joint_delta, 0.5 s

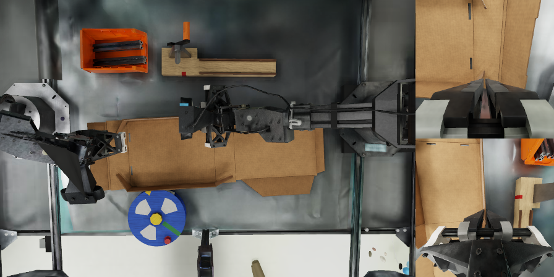R joints 0 19 19 -9 27 6, 11 9 46, 7 43 -90, 100 1 9, 2. L joints -17 -22 49 3 58 67, -56 249 106, 1 -8 -100, -7 99 -8, 0. Camera -22 5 864, -3 -1 -100, 0 -100 1

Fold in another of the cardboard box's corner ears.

R501506502500502494498 L233347601638475182500
